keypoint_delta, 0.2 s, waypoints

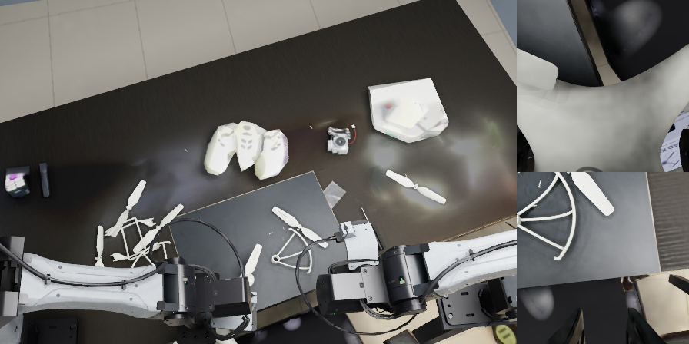R 152 912 230, -18 92 36, 97 10 23, 28. L -102 970 161, 8 100 0, 1 0 -100, 98. Camera 1010, -1 90 43, 100 1 0

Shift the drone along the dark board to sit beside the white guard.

R499479500479490502487499503 L500500500500500496500500505
